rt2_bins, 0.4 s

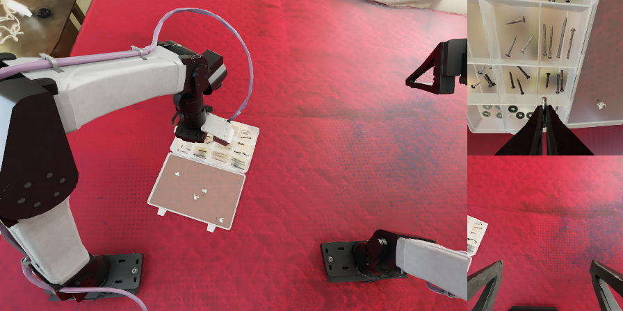R 279 -351 319, 48 0 -88, 2 -100 1, 90. L 318 85 69, -4 3 -100, -96 27 5, 3. Camera 50 12 562, 40 -4 -92, -5 -100 2

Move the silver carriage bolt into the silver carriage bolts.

0 128 128 128 128 128 128 0 130 154 114 128 128 120 255
